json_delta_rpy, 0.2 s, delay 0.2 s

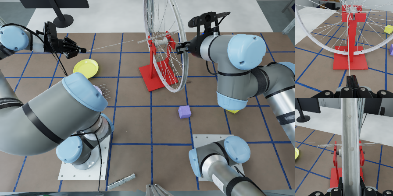R 358 -116 491, 72 26 -64, 35 -94 0, 24. L 452 348 363, 28 -78 -55, -94 -34 0, 4. Camera -114 24 942, 46 0 -89, 0 -100 0

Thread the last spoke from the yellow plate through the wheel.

{"right": {"grip": 0.00}, "left": {"grip": 0.00}}
